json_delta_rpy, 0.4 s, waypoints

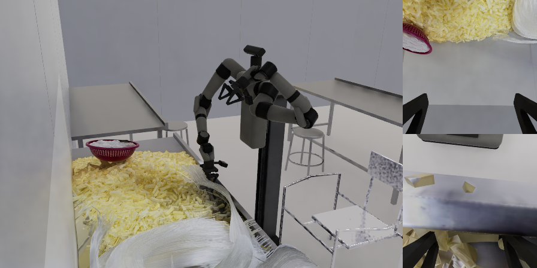R 281 78 16, -1 0 -100, -12 99 0, 65. L 274 252 522, 77 0 -64, -1 100 -1, 89. Camera 899 1707 932, -31 -89 -34, -94 33 0

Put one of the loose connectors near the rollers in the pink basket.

{"right": {"position": {"x": -0.5, "y": 1.0, "z": -2.1}, "rotation": {"roll": 0.1, "pitch": -0.1, "yaw": 0.1}, "grip": 0.71}}
